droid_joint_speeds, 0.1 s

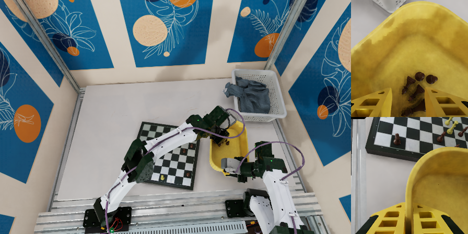R joints -10 45 28 -62 -47 -93, 142 -209 104, 26 70 -67, 96 -15 22, 5. L joints -60 135 126 -43 0 -1, 307 -217 139, 31 -54 -79, -85 -52 2, 30. Camera -138 4 954, 55 -1 -83, -5 -100 -2

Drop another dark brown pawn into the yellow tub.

[0.00, 0.00, 0.00, -0.01, 0.00, 0.00, 1.00, 0.17, -0.08, 0.11, -0.49, 0.01, -0.15, 0.67]
